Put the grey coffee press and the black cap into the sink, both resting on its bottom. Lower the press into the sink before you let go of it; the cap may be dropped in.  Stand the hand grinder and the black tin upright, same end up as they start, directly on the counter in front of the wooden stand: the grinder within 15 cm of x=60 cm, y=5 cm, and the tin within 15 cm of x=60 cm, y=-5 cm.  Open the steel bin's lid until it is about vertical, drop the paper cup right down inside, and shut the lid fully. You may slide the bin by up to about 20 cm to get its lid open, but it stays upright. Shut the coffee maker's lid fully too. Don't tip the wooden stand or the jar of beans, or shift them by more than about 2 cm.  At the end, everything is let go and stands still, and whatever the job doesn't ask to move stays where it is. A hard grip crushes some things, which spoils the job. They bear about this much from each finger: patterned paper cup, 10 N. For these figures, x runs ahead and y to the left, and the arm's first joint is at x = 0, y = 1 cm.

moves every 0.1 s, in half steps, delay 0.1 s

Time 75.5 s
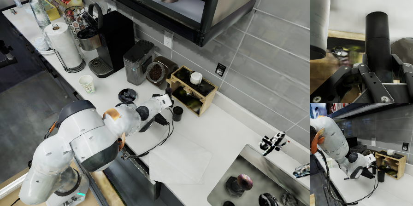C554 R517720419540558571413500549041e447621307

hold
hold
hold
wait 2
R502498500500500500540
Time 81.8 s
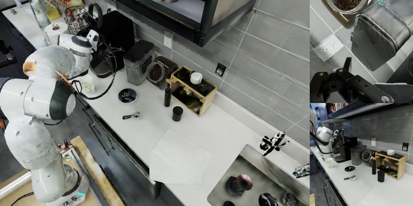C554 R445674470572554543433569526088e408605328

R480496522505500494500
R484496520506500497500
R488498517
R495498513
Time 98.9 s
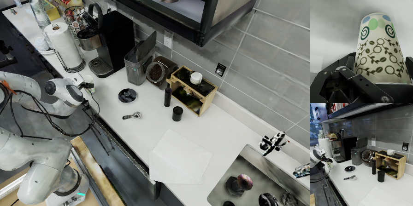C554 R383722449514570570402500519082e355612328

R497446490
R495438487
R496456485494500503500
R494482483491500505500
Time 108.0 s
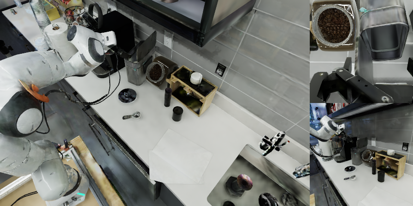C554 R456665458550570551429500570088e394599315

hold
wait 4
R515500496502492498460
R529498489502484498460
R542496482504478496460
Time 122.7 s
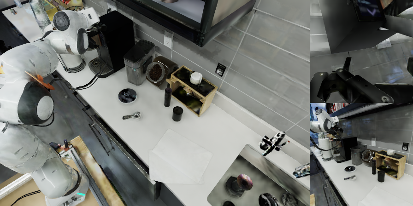C554 R415636488510551585408472527088e396601321

hold
hold
hold
hold
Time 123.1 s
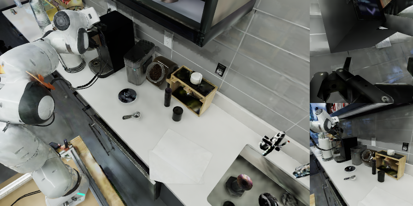C554 R415636488509551586408471527088e396601322

hold
hold
hold
hold
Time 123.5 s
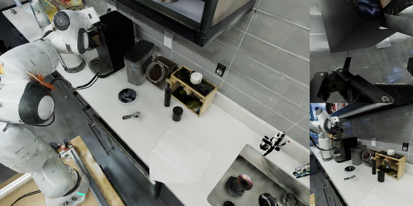C554 R415636488509551586408472527088e396601322

hold
hold
hold
hold
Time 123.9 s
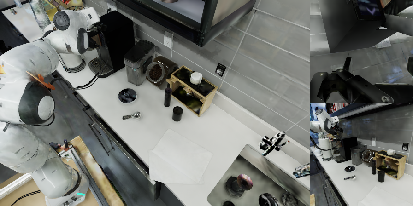C554 R415636488509551586408472527088e396601322

hold
hold
hold
hold
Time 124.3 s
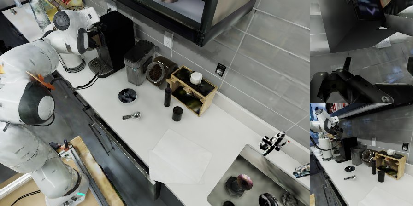C554 R415636488509551586408472527088e396601322

done
